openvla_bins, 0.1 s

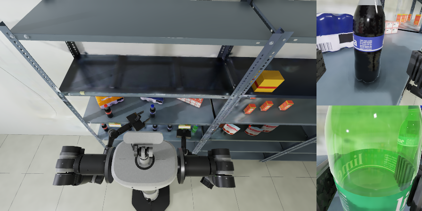R 270 211 1571, 11 -78 62, 99 10 -4, 48. L -103 83 1204, 77 -47 43, 63 65 -43, 79. Camera 1503, 2 -57 -82

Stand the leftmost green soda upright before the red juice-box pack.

127 136 119 128 131 131 102 128 128 128 128 128 128 254
